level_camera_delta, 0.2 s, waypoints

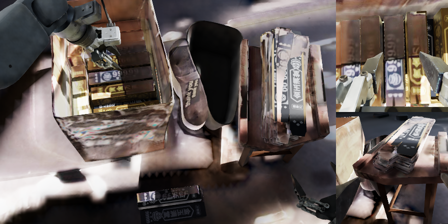R 340 833 215, -29 26 92, 95 2 30, 101. L -144 890 544, 42 90 8, 12 3 -99, 47. Camera 1215, 0 92 40, 100 0 0

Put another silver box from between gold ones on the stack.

L493552509500498501499
